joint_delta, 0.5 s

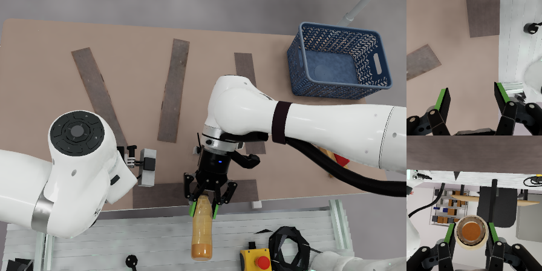R joints 13 25 32 -111 38 93 38, 198 46 85, -87 18 -46, -15 -98 -12, 52. L joints -17 -42 -7 -162 -4 121 73, 289 288 107, 0 -1 -100, -100 -2 0, 73. Camera 146 208 857, 31 -21 -93, -5 -98 20

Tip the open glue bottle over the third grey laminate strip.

R534331510415447627536460 L500500500500500500500501
